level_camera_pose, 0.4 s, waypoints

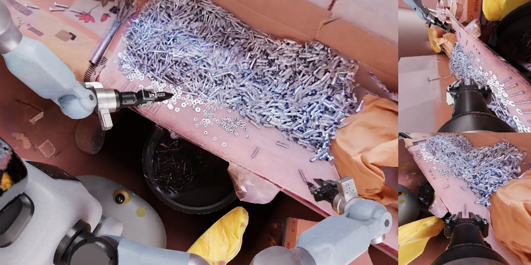R 377 1173 204, -18 86 47, 93 0 37, 25. L -97 1082 476, 89 39 25, -41 91 3, 21. Camera 1231, 0 95 31, 100 0 0
R594793301482586547593500537025 L476770369589539525459591503021

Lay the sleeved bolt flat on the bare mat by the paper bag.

R596787297482586547593500536026 L476770369589539524459591503022
